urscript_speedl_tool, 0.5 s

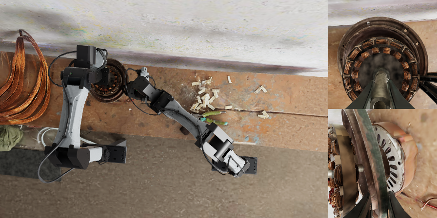R -178 1022 133, -76 60 23, 57 80 -18, 21. L -259 935 180, 4 97 22, 99 0 -15, 16. Camera 1110, -1 100 4, 100 1 0

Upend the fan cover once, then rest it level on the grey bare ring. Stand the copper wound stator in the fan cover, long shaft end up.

speedl(in_tool([0.000, 0.000, 0.000, 0.00, 0.00, 0.00]), a=5) # right
rq_move(255) # right
speedl(in_tool([-0.004, 0.001, 0.021, 0.00, 0.00, 0.00]), a=5) # left
rq_move(255) # left
